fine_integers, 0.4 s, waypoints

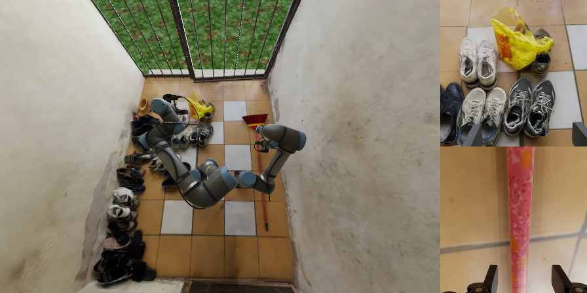R 421 -431 45, 38 17 -91, -2 98 17, 57. L 443 303 609, 47 -1 -89, 1 -100 2, 88. Camera -60 -2 1389, 31 1 -95, 1 -100 -1
42132,-43140,4454,197,27357,2469,5686,44292,30347,60896,30326,266,7482,8758

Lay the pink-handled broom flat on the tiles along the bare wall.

42153,-43159,13581,197,27334,2436,8751,44312,30341,60887,30329,268,7491,8760
